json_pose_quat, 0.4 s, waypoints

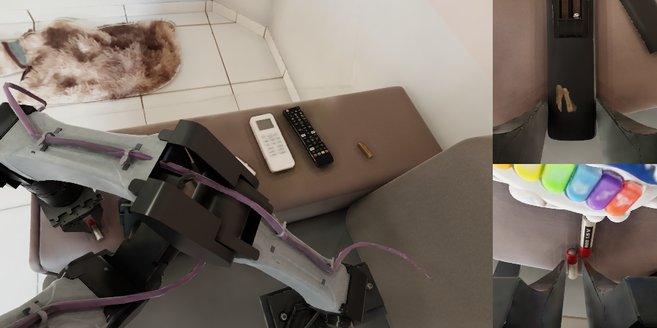R 249 149 17, 0 -1 -100, 35 -94 1, 17. L 222 33 19, 72 -17 -67, -22 -98 1, 46. Camera 55 1 586, 38 -26 -89, -29 -95 16
{"right": {"position": [0.249, 0.149, 0.017], "rotation": [0.004, 0.984, 0.178, -0.001], "gripper": 0.017}, "left": {"position": [0.222, 0.033, 0.019], "rotation": [0.050, 0.910, -0.099, 0.400], "gripper": 0.046}}

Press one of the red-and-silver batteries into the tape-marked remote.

{"right": {"position": [0.247, 0.149, 0.013], "rotation": [0.003, 0.984, 0.177, -0.010]}, "left": {"position": [0.220, 0.034, 0.017], "rotation": [0.049, 0.908, -0.104, 0.402], "gripper": 0.000}}
